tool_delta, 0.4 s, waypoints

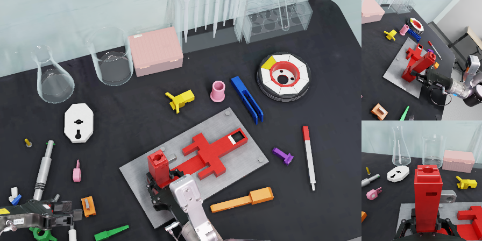R -42 1020 369, -50 27 83, 86 0 52, 30. L -202 927 268, 81 53 26, 58 -63 -52, 38. Camera 1089, 0 90 44, 100 0 0

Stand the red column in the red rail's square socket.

R494500501500500500470 L500500500500500500499
